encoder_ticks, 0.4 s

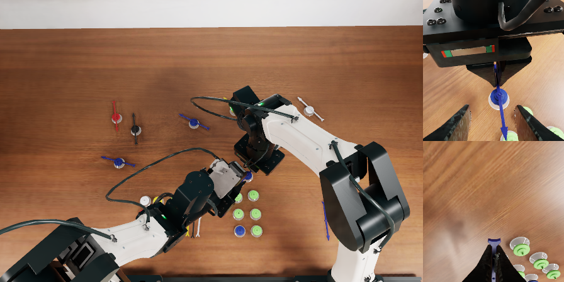R joints 29 112 77 -59 -4 72, 286 -70 57, -11 3 -99, -67 -74 5, 3. L joints -45 85 20 35 3 2, 249 -20 90, 57 -65 -50, -76 -65 0, 39. Camera 9 28 897, 38 1 -92, 0 -100 -1
2378,3327,2925,1372,1998,2865,3,1532,3021,2275,2448,2080,2072,39

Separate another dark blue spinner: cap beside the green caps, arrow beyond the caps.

2382,3288,2940,1353,1996,2955,0,1530,3081,2312,2468,2081,2076,40
